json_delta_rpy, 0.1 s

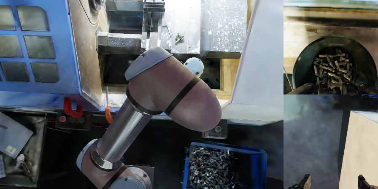R 376 -438 735, 48 0 -88, -2 100 -1, 87. L 471 172 137, 0 0 -100, -3 100 0, 23. Camera 146 307 1351, 22 6 -97, 7 -100 -5

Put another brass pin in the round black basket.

{"left": {"position": {"x": -2.0, "y": 0.8, "z": -5.7}, "rotation": {"roll": 0.0, "pitch": 0.0, "yaw": -1.1}, "grip": 0.01}}
